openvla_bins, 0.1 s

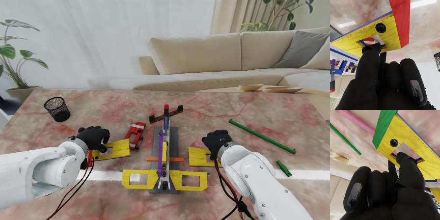R 175 161 678, -27 63 72, -10 73 -68, 12, tips 6 -145 185, 13 -155 178, -26 -133 97, -14 -131 88, 7 -125 77. L -226 135 693, 32 57 76, -26 -72 65, 13, tips -35 138 189, -31 145 181, -41 124 94, -31 126 85, -12 122 85. Camera 689, 1 -68 -73

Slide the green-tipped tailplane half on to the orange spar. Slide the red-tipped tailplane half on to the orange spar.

125 132 133 129 128 128 0 128 128 128 128 128 128 128 128 128 128 128 128 128 128 128 140 132 124 128 136 138 0 128 128 128 128 128 128 128 128 128 128 128 128 128 128 128
